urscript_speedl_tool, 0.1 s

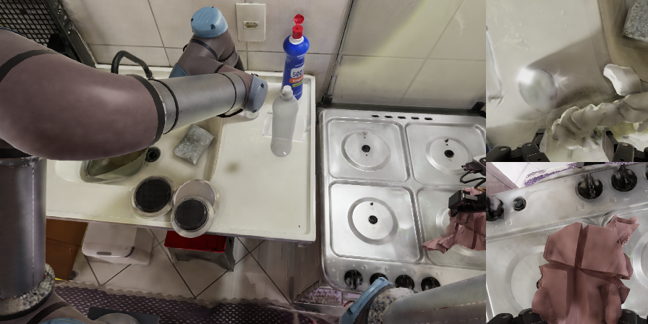R 502 726 240, 3 100 8, -95 0 30, 66. L -42 739 654, 20 96 18, -94 14 30, 65. Camera 835, -4 88 48, 100 5 0

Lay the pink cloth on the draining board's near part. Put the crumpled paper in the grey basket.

speedl(in_tool([0.000, 0.000, 0.000, 0.00, 0.00, 0.00]), a=5) # right
rq_move(174) # right
speedl(in_tool([0.027, 0.007, -0.007, 0.00, 0.00, -0.02]), a=5) # left
rq_move(75) # left
